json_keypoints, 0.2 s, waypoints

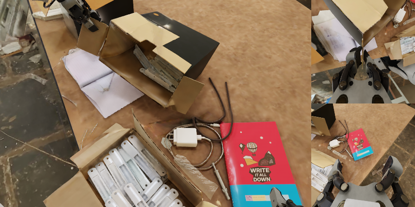R 458 -338 260, 79 22 -57, 29 -96 2, 121. L 563 333 249, 29 -36 -89, -56 -81 14, 3. Camera 196 -203 714, 46 37 -81, 63 -78 0
{"right": {"points": [362.8, -365.2, 328.2, 437.3, -271.1, 257.9, 477.8, -405.7, 261.3]}, "left": {"points": [528.0, 375.6, 355.3, 556.7, 323.2, 250.6, 569.7, 341.9, 247.3]}}

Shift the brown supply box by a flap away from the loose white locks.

{"left": {"points": [529.9, 376.3, 359.4, 560.5, 326.4, 254.2, 571.7, 342.7, 251.6]}}
